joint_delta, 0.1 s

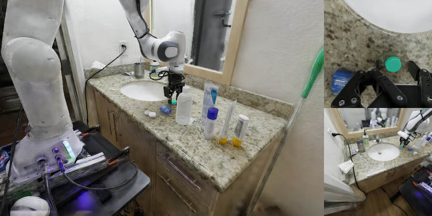R joints -3 21 -5 -125 2 147 83, 558 -81 12, 0 0 -100, 100 -8 0, 60. Camera -94 -581 380, 66 60 -45, 68 -73 2

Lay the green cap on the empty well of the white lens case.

R498497502498504497497501
